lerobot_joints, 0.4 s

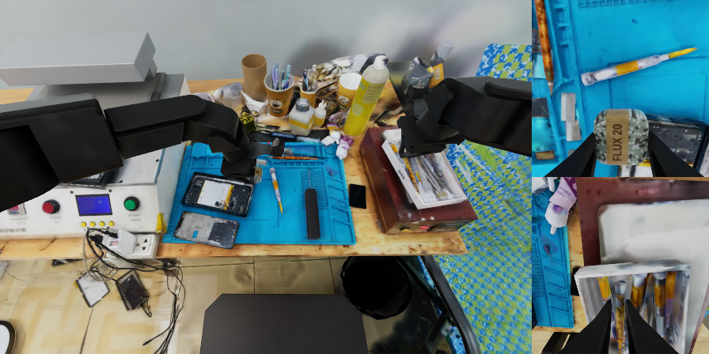R joints -60 50 83 -103 -82 -49 65, 536 -267 129, 10 2 -99, 5 -100 -1, 14. L joints 60 -29 -88 79 50 -38 -53, 532 83 59, 0 -24 -97, -100 7 -2, 44. Torso joints 59. Base. Camera 221 24 561, 51 4 -86, 1 -100 -4
{"right_j1.pos": -60.1, "right_j2.pos": 50.2, "right_j3.pos": 83.4, "right_j4.pos": -102.6, "right_j5.pos": -82.5, "right_j6.pos": -48.9, "right_j7.pos": 65.3, "right_grip.pos": 14, "left_j1.pos": 59.8, "left_j2.pos": -28.8, "left_j3.pos": -88.4, "left_j4.pos": 78.6, "left_j5.pos": 50.2, "left_j6.pos": -38.4, "left_j7.pos": -52.9, "left_grip.pos": 44, "t1.pos": 58.6, "forward.pos": 0.0, "left.pos": 0.0, "turn_left.pos": 0.0}

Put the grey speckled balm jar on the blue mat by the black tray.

{"right_j1.pos": -59.6, "right_j2.pos": 50.2, "right_j3.pos": 83.7, "right_j4.pos": -101.7, "right_j5.pos": -82.4, "right_j6.pos": -48.7, "right_j7.pos": 64.9, "right_grip.pos": 0, "left_j1.pos": 51.4, "left_j2.pos": -31.8, "left_j3.pos": -85.8, "left_j4.pos": 95.2, "left_j5.pos": 47.5, "left_j6.pos": -29.9, "left_j7.pos": -59.9, "left_grip.pos": 0, "t1.pos": 58.6, "forward.pos": 0.0, "left.pos": 0.0, "turn_left.pos": 0.0}
